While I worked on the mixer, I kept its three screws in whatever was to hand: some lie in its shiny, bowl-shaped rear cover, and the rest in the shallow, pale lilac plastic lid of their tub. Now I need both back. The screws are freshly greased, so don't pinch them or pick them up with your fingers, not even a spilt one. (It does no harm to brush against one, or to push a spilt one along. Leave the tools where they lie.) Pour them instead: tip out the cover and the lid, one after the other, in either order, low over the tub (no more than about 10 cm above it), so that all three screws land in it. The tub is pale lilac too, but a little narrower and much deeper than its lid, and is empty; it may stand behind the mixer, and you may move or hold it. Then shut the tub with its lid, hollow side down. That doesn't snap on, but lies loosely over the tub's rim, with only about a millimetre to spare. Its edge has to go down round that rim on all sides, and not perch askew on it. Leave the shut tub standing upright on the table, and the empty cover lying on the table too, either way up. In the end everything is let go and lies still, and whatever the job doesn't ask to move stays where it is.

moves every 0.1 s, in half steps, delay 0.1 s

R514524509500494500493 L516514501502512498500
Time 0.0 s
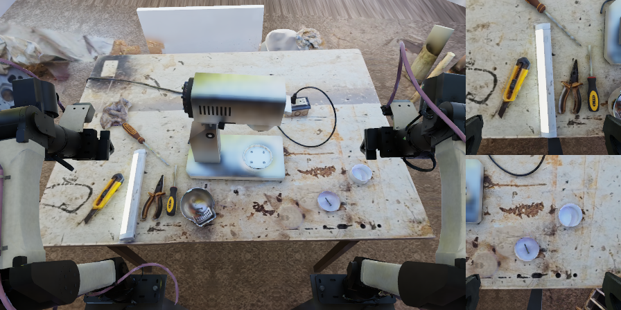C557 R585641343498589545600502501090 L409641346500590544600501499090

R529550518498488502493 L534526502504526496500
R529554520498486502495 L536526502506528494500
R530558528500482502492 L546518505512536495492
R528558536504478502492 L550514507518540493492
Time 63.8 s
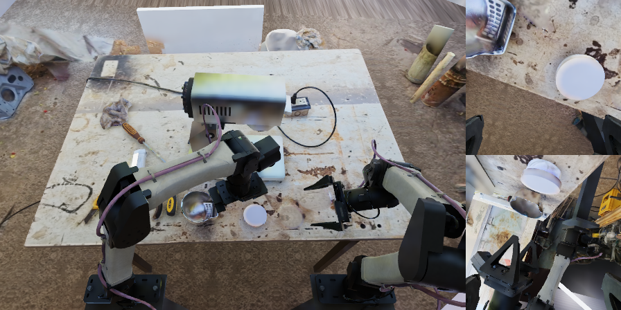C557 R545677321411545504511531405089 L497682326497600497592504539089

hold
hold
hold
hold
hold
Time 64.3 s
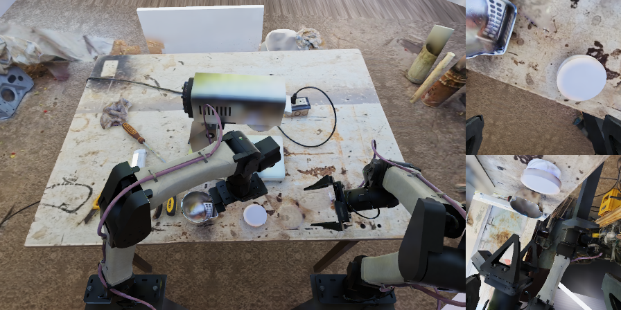C557 R545677321411545504511531405089 L497682326496600497592504539089

hold
hold
hold
hold
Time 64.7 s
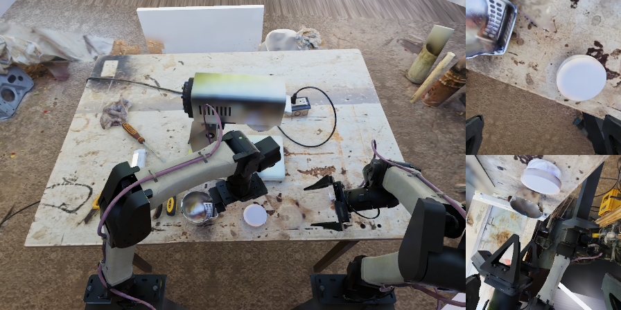C557 R545677321411545504511531405089 L497682326496600497592504539089

done
